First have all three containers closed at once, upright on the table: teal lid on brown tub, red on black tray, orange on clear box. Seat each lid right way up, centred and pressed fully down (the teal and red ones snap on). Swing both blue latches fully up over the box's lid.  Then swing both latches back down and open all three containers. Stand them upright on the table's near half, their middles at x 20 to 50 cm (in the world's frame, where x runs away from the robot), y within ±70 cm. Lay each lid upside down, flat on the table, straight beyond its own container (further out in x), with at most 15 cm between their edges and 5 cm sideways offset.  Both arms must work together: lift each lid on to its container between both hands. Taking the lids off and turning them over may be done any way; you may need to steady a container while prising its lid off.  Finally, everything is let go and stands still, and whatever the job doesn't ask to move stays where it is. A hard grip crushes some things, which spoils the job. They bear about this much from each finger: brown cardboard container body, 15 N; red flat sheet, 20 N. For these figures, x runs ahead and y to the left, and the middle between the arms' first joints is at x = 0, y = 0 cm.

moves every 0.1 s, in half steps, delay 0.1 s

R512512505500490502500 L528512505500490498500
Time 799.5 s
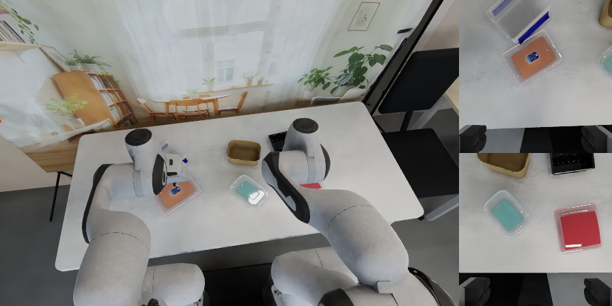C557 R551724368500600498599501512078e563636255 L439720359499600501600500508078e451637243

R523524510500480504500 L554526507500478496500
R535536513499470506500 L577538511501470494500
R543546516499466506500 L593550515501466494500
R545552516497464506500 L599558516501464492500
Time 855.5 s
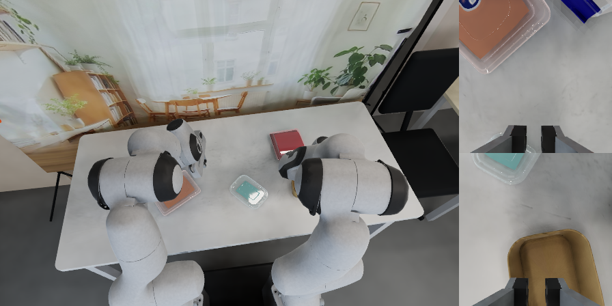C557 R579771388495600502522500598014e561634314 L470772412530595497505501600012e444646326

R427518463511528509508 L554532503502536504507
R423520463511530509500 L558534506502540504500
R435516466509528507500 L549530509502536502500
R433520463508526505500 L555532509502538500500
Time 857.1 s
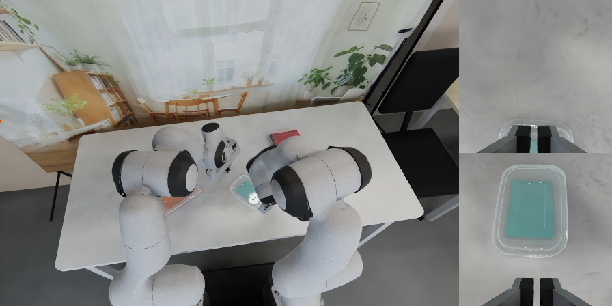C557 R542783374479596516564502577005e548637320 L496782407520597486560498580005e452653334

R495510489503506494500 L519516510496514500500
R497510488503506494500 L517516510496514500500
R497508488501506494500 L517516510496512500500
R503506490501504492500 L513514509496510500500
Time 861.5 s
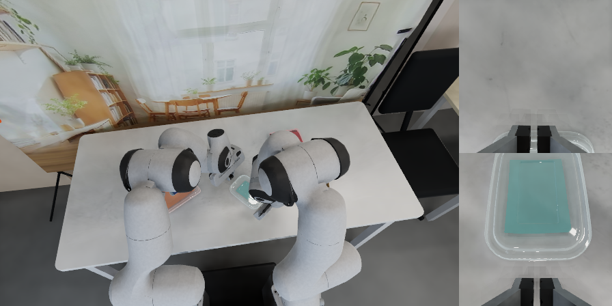C557 R538794371480596517568500574005e543644332 L499793404519596481567501574005e453660340

R500526504 L511534515
R500528502 L510536517
R500528502 L510538517
R502526502 L508536517
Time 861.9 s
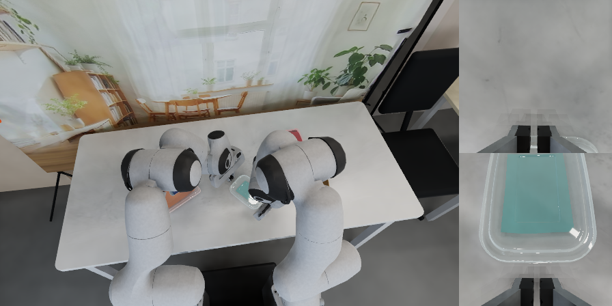C557 R538796372480596518568501574005e541646334 L500795404519596481567501574005e454661341

R502522502 L510530519
R502516502 L510524519
R502514502 L510520519
R500510502 L510520519
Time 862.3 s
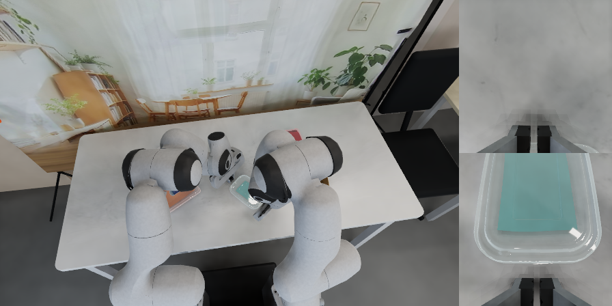C557 R538798372480597517568501574005e541647335 L500797404519596481567501574005e454662342

R500510502 L508520519
R500510500 L509518515
R500508500 L507514511
R500508500 L505510507
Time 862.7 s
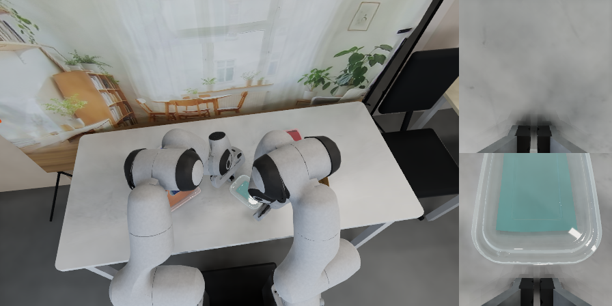C557 R538798372481597518567500574005e540648335 L500798405519597482568501574005e454663343

R500508500 L503510506
R500508500 L503510506
R500508500 L503510506
R498504502 L506506505
R498502502 L508504503
R493500505 L510500501
R491498507 L512496499
R487498511 L516496496
R483498514 L521496492
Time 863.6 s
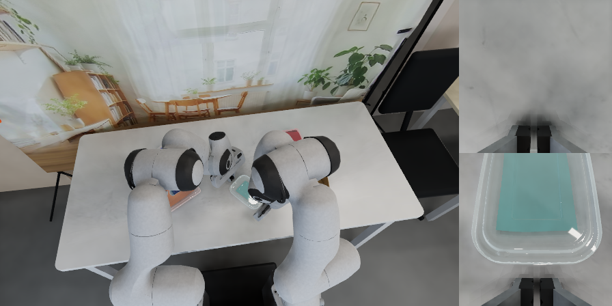C557 R538798372481597518567500574005e539648335 L500798405519597482568501574005e455663343

R482498516 L519498490
R478498520 L515498487
R480500516 L513496485
R487500509 L511496485
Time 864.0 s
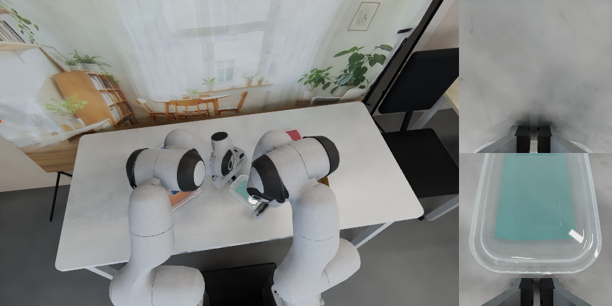C557 R537798374480596519567499574005e539648336 L502798405519597483569500573006e456663343

R487498507 L512496483
R487498507 L512496483
R487498507 L512496483
R487498507 L512498483
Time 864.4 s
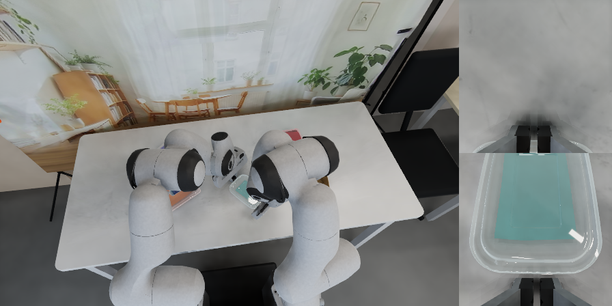C557 R537798374480596518567499574005e539648336 L503798405519597483568500573006e456663343

R487498507 L510498481
R487498507 L510498481
R487498507 L510498481
R487498507 L510498481
R487482509 L510480483
R487464509 L511462485
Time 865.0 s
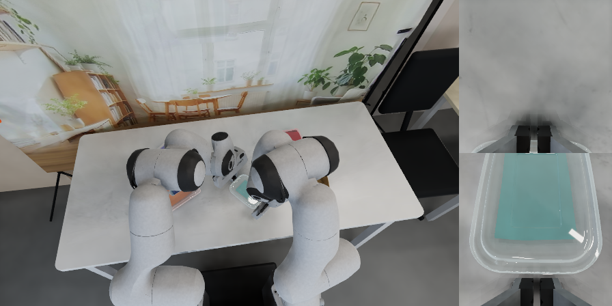C557 R537798374481596518567499574005e539648336 L503798405519597483568500574006e456663343

R487448511 L511446487
R485430513 L511430487
R487434511 L510438483
R487442509 L508450477
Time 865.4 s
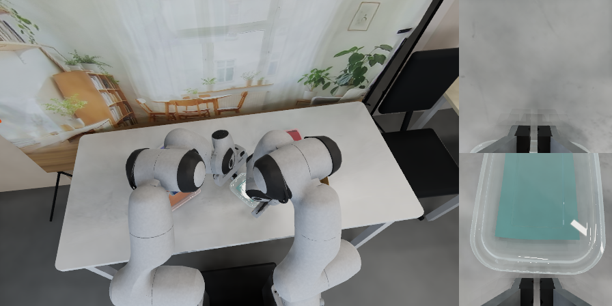C557 R537796375482597515567501574005e540647335 L503794407519597485568498574006e456662341

R489454505506500503500 L507466473494498499500
R489464505 L507478469492498499500
R489470505 L507482469492498499500
R489470507 L507482471492498499500
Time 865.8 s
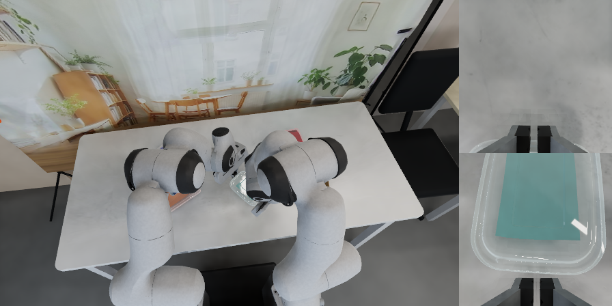C557 R536793375482597516567501574005e542645332 L504791407518597486568498574006e456660340

R489472509 L506482474494498497500
R489476509 L508482477494498497500
R489478509 L508484479494498497500
R487478509 L508484479494498497500
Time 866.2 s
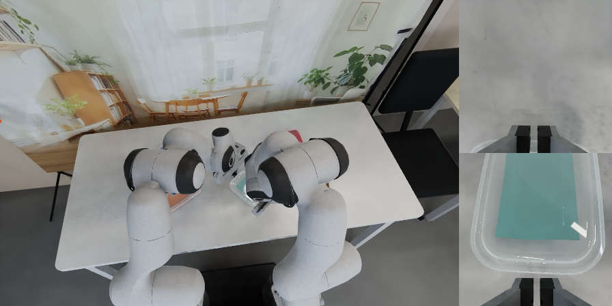C557 R537792374482597516566500575005e542644331 L503791406518597485568499574006e456659339

R487480511 L508486479494498497500
R487456511 L510462483494498497500
R487430513 L513436487494498497500
R491400513 L517406486494498497500
R497376512506500505500 L522382484494496497500
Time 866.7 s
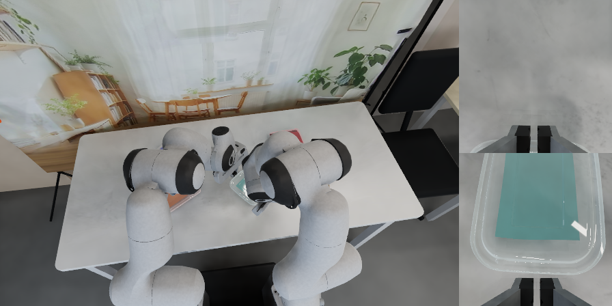C557 R537789375482597515566501575005e544642328 L503788407518597485567499574006e456658338

R521380510506494505500 L540390476494490497500
R543394508505488507500 L557408469494482497500
R552416505503484508500 L564434462492480497500
R566442508501480508500 L574462457492478497500
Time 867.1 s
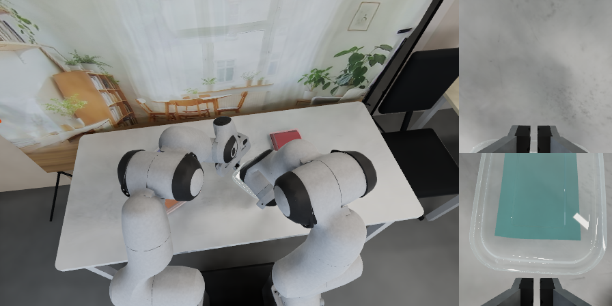C557 R542777378483597515562499578005e550635315 L507774408519597487563498577006e457651332

R571462511501478506500 L578482457492476497500
R575474515501474506500 L582490460494472497500
R551482513502478504500 L565494468496478498500
R551484517500478504500 L567494474498478496500
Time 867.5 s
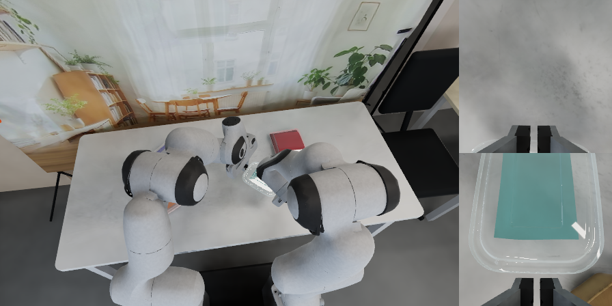C557 R555773379480597514555499584005e556632308 L517771404520597487554500584006e460650329

R554484523499474506500 L571494477498476496500
R564484528499470506500 L579494477498472496500
R546486524499476506500 L566496482500478496500
R550490525500476504500 L572498483500478496500
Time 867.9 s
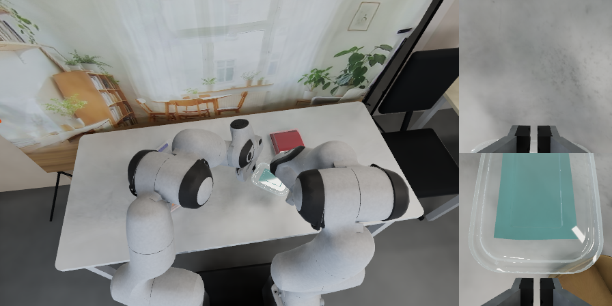C557 R566772380479597512545499589005e560632309 L525770402521597488545501589006e463650329

R552494525500474504500 L576500485500476496500
R562498528498470504500 L586500484500472496500
R574502529496468504500 L596500483500470496500
R578504530496468504500 L604500486501470494500
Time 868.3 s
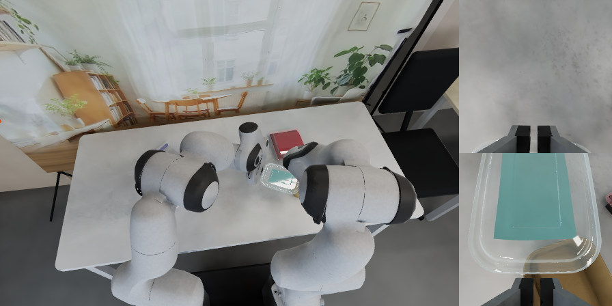C557 R577770383478597511535497594005e563633309 L534770399522597491534501594006e467650327

R576506529496468504500 L603500490501470494500
R575508531494468503500 L605500492501470494500
R573508531494466503500 L607500494501470494500
R572510529494468503500 L605500498501470494500
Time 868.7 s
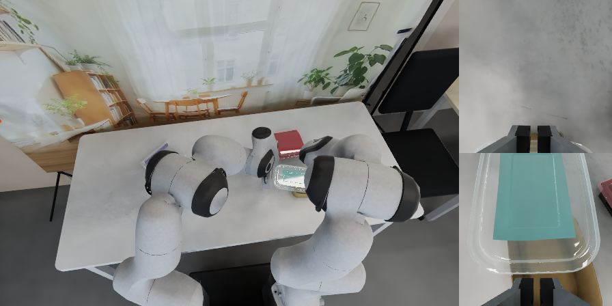C557 R592769387477597508521497598005e567634314 L546770395523597495520501598006e473651326

R570512529493468505500 L607502498501470494500
R564514526493470505500 L600504502501472494500
R554516523493472505500 L592504505503474494500
R535516517494478503500 L573502509503480494500
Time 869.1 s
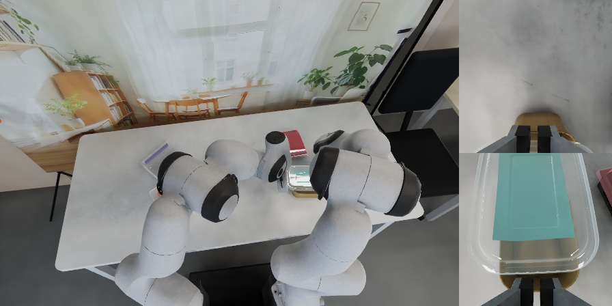C557 R604769390476597505509497600005e570636319 L557770392524597497508501600006e479653325

R519526512494484503500 L559512514503486494500
R505532507492488503500 L546518519503490494500
R500536502491490505500 L540522522503492494500
R496534500493490505500 L536520522505492494500
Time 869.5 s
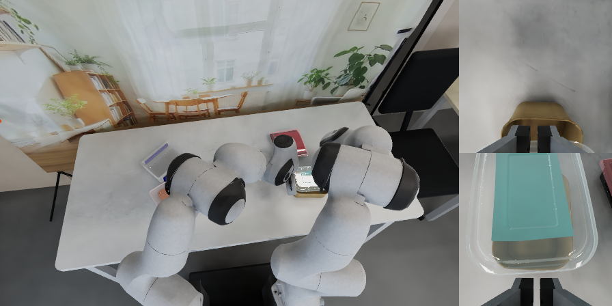C557 R611772393476597503500497600005e573639324 L565773390524597498500502600006e484656325

R494528499493492505500 L534514523505494494500
R492524499495494506500 L528510523505496494500
R490520499495496506500 L522506522505496494500
R490518499495498506500 L518504524505498494500
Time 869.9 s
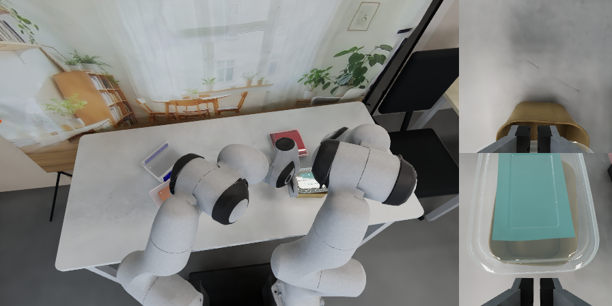C557 R613775393477597501497498600005e574641327 L566776390524597498498502600006e486658326

R490518499495498506500 L514504523504498496500
R492518497497498506500 L512506523504498496500
R494520497497498506500 L510506523504498496500
R492516499497500506500 L508504523504498496500
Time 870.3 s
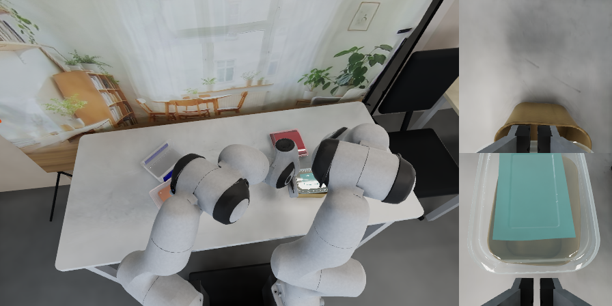C557 R613776393477597500497499600005e574642328 L566777390524597499498502600006e486659326

R492512499497500506500 L508502523504498496500
R492510501499500506500 L508500525504498496500
R492508501 L508498525504498496500
R492508499 L508496523504498496500
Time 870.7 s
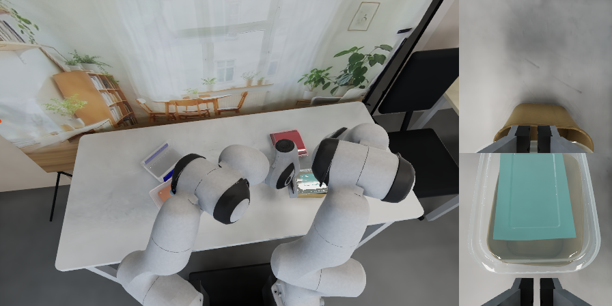C557 R613777393476597500496499600005e575643329 L566778390524597499497502600006e487659327

R494506499 L510496523504498496500
R494504499 L510498519
R494502499 L509498515
R492500499 L509500507
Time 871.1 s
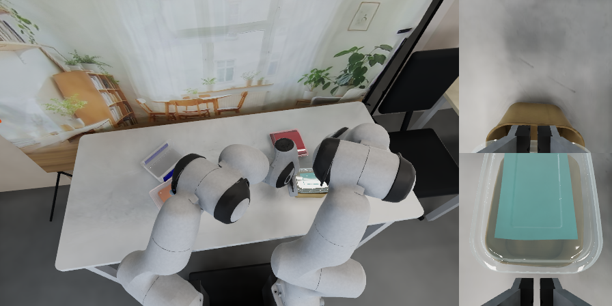C557 R613778393475597500497499600005e575643330 L567778392525597500497501600006e487660327

R492500497 L508500503
R492500497 L508498501
R492500497 L508498501
R490500497 L506496501
R490500497 L506496501
R490504497 L506500501
R490508497 L504504500
R490512497498500502500 L504508498
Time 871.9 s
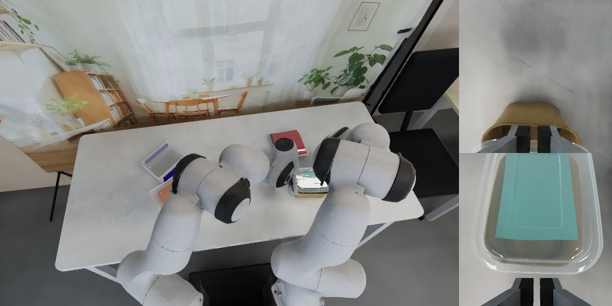C557 R613778393474597500497499600005e576643330 L567778393525597501496500600006e487660327

R490514497 L502512498500504498500
R490516497 L502512498
R490516497500502500500 L502512498
R492518497 L504512500
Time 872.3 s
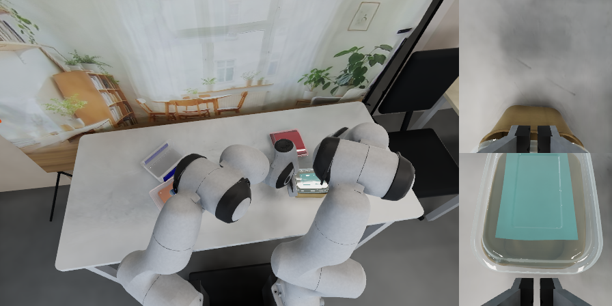C557 R613780393474596499497500600005e576644331 L566780392525597500496500600006e487661328

R492518499 L504512500
R494518499 L506512501
R494520499 L506514501
R496520500 L506514501
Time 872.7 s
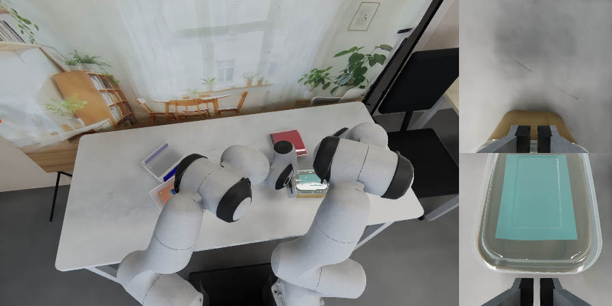C557 R612782393472596499498500600005e577645332 L566782392524597500496501600006e488662329

R496520500 L508514501
R496516500 L508508503
R496512500 L508504501
R502506500 L500498502
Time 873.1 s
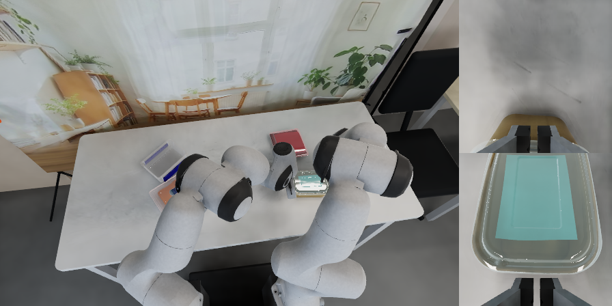C557 R612784393472596499498500600005e577646334 L566784392524597500496501600006e488664329

R508502501 L494498501
R512500501 L490496501
R518500500 L484496500
R522498498 L476496500
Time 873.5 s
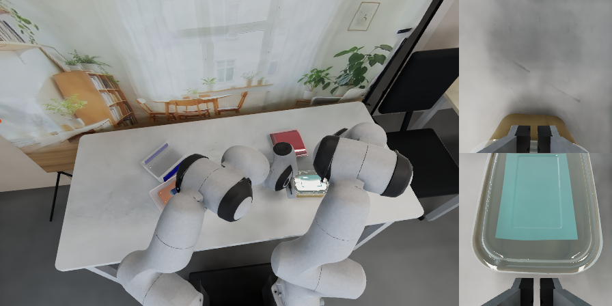C557 R613785393472596499498500600005e577647334 L566784393525597501496500600006e488664329

R526498498 L472496499
R524498498 L470496497
R522498498 L470496495
R520498498 L473496493
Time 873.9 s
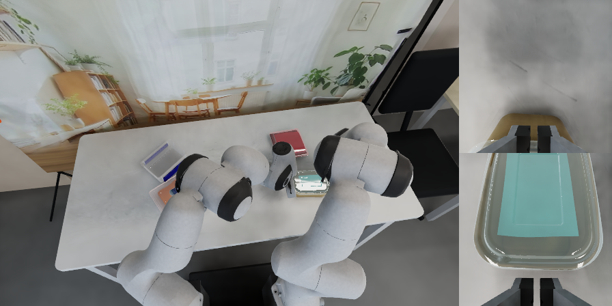C557 R614785393472596500498500600005e578647334 L566784393526597502496499600006e488664330

R518498500 L475496492
R516498500 L475496492
R516498498 L477496490
R512498497 L483492490
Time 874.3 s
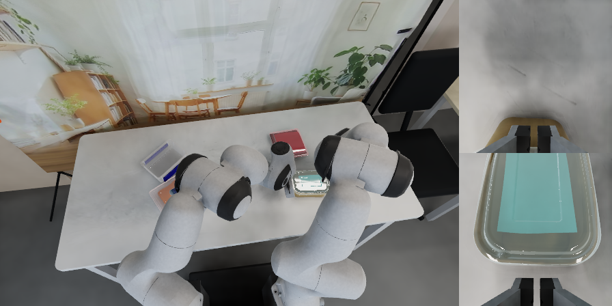C557 R615785393473596500498499600005e578647334 L564785393526597501497500600006e488663330

R510500497 L489490491
R506500497 L497490494
R504500498 L500494496
hold
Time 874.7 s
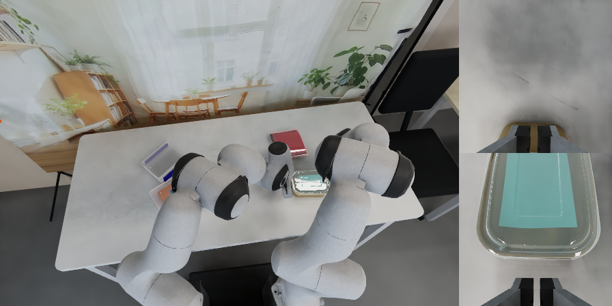C557 R616784393473596500498499600005e579647334 L562784392526597500498500600006e486662330

hold
L502504502
L502504502
L502504502
L502504502
L502504502
L502504502
L502504502
L502504502
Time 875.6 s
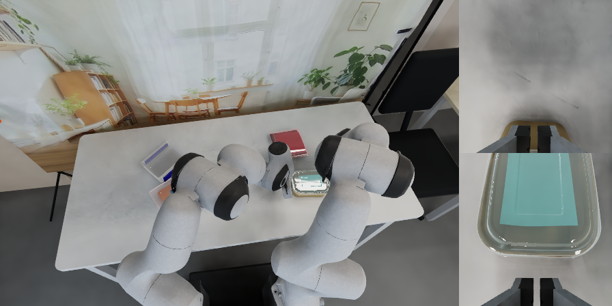C557 R616784393474597500497500600005e578647334 L562783392526597500498500600006e486661329

L502504502
L502504502
L502504502
L502502502
L502502504
L502500504
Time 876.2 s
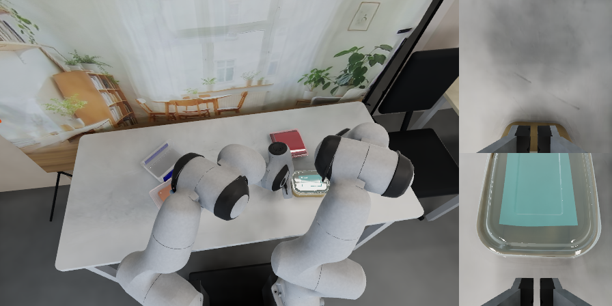C557 R616784393474597500498500600005e578647334 L562784392526597500498500600006e486662329

L502500504
R498482498 L504482504
R498464498 L504464502
R494450499 L508450501500500498500
R486438499500500504500 L510440497
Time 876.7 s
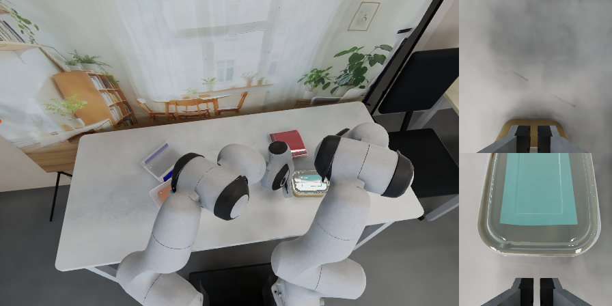C557 R617784393475597499498500600005e578647334 L563782393526596501498499600006e486661329

R468446497501500512500 L521450492497502494500
R453460491500502516500 L531464487497502492500
R445474489500502518500 L540480486497504488500
R437484490500502520500 L543490488497506488500
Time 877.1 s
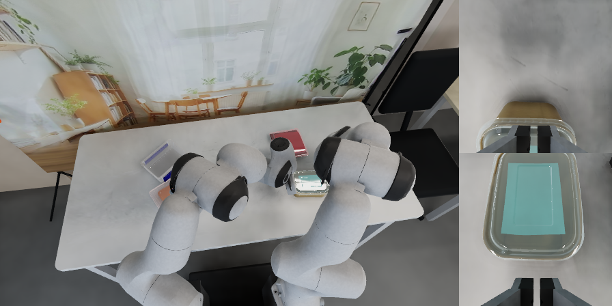C557 R614779394473596499498500600005e577645331 L567777394530595502497499600006e486660328

R436490492500504522500 L543500494497506486500
R440494494502504520500 L542508502499506486500
R456498496502504516500 L530518505499504488500
R468504495503502512500 L520524506501504492500
